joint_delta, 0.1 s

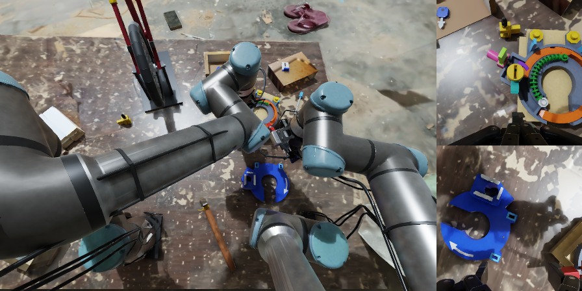R joints 77 -116 136 -110 -90 59, 306 -239 161, 0 0 -100, 95 31 0, 77. L joints 36 -75 103 -130 -84 -210, 487 -93 160, 20 -10 -97, -41 -91 1, 0. Camera 82 12 780, 36 -3 -93, -1 -100 2

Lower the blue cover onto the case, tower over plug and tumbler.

R502442563495500698501 L500500500500500500501
